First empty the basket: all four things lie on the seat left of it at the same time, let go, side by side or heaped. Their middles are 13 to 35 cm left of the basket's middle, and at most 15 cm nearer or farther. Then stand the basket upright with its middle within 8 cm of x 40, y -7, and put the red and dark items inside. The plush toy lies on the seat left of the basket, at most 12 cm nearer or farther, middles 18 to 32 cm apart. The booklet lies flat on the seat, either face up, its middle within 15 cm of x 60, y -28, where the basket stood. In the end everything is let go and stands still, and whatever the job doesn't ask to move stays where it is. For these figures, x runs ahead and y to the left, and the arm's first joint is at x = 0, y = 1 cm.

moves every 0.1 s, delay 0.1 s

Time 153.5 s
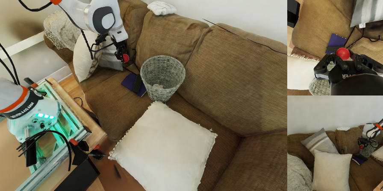C560 R454618392496600502527500596054e412468325

R508546509
R509549508498500498490
R510551508
R511556506499500497490
R510549506
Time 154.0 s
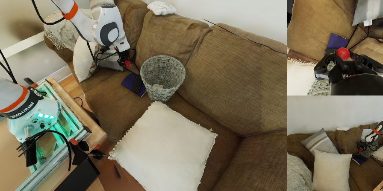C560 R454632392497600502530500595054e417477332

R509551506498499498490
R509553507498499497490
R510557507498499497490
R509550506498499497490
R508553505498499497490
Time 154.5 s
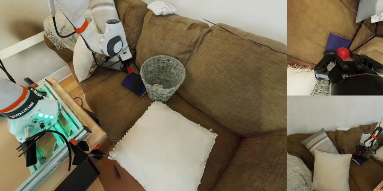C560 R454647392497600502532499595054e421488339

R509555505498499497490
R509546505498498497490
R509544505498497497490
R509541504498497497490
R509537504498497497490
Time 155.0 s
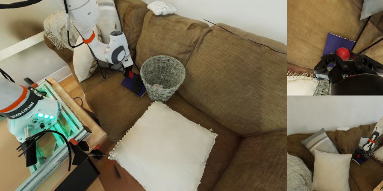C560 R454661393498600502534499594054e424499344

R508533503498497497490
R508527503498497497518
R507521503498497498518
R507494502498496498517
R507469502498496498510
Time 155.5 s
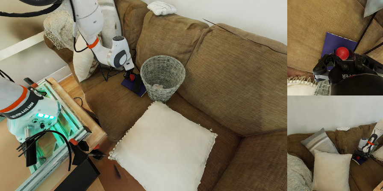C560 R455667393498600502534499594065e425504345

R507445500498498498500e486453491
R505427495497500500500e482437482
R503417488495504502500
R503413483495506504500
R504414480495507505500
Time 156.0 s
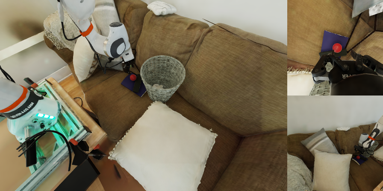C560 R460647396500600503539497592071e421490341

R506416478496507506500
R514422475496508506500
R521427472496509507500
R527444471496507506500
R530460472497505505500
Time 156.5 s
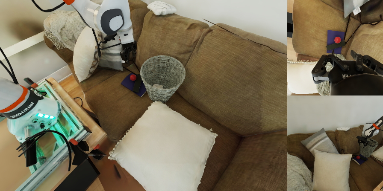C560 R467617390496600501554501584071e414470328

R532473476498503505500
R525484484498501505500
R528491486499501505505
R533494485499501505505
R539496483499501504500
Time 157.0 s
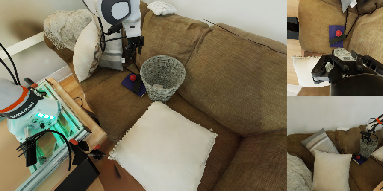C560 R478606380493600501561504579074e412466321

R535499486499500504500
R537504485499500504500
R539507484498500505500
R544509482498500505500
R539509486499500504500
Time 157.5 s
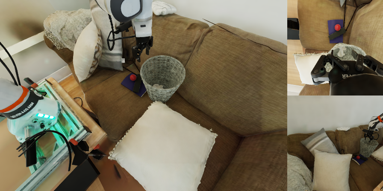C560 R490603373492600501565505575076e416468318

R541511486499500504500
R541513485499500505500e525530506
R545515483499501505500
R539514486499500505500
R536524488499500504506
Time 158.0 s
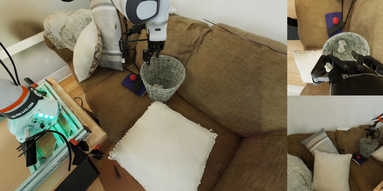C560 R504604365490599501570507571076e422474317

R533533490499500504506
R534541489499500504500
R528537491499499504500
R522542495499498504500
R515547498499498504500
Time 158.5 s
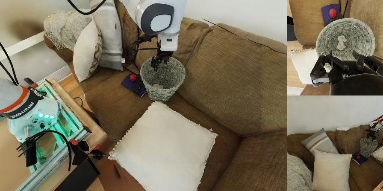C560 R513613360488599501573508568082e429483317

R511551500499497503500
R510546501499497503500
R510544501499497502500
R511540502499497501500
R510536502499497500500
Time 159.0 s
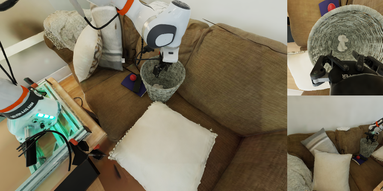C560 R514626359485599501574511567082e434493318

R510532502499497500500
R509529502499497500500
R508525502499497500500
R508523502499496499500
R507521502499496499500
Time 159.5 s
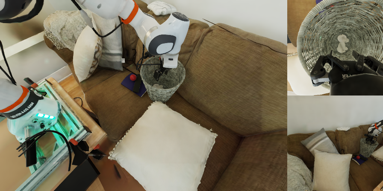C560 R515634359484599502574511566082e437499319

R507521501499496500500
R507521501498496500500
R507519501498496500500
R506517501498496500500
R506514501498496500500
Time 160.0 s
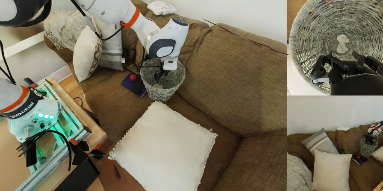C560 R515637359484599502575510566082e438501319

R506512501498496500500
R506511501498496499500
R505511500498496500500
R504511500498496500500
R504511500498496500500
R504511500498496500500
R504511500498496500500
R504511500498496500500
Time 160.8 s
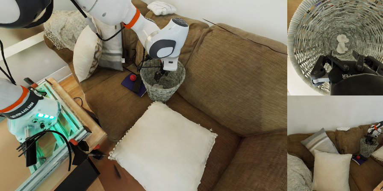C560 R516638359484599502575510566082e438502319

R504510501498496500500
R503508501499497500500
R502504501
hold
R501499499
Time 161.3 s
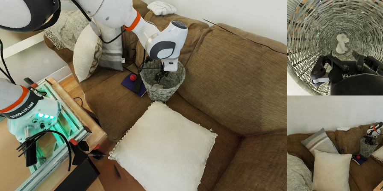C560 R517641360485599501573510568082e438505321

R500498498
R499499499
hold
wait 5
R499514500
R500529500
